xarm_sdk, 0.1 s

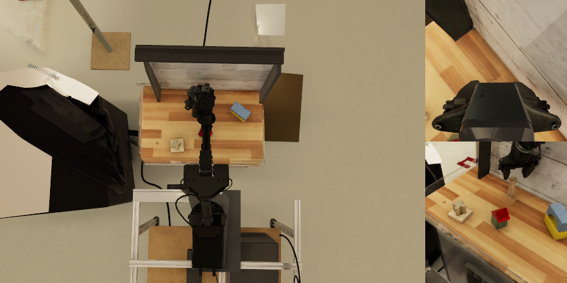R 371 49 74, 24 26 -94, 77 -63 2, 42. Camera 98 -7 1287, 11 0 -99, 2 -100 0
arm.set_servo_cartesian([371.0, 48.8, 73.8, 178.7, -20.6, 51.0])
arm.set_gripper_position(695)

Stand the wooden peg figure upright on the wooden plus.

arm.set_servo_cartesian([367.5, 49.1, 62.2, 179.2, -20.0, 50.6])
arm.set_gripper_position(707)
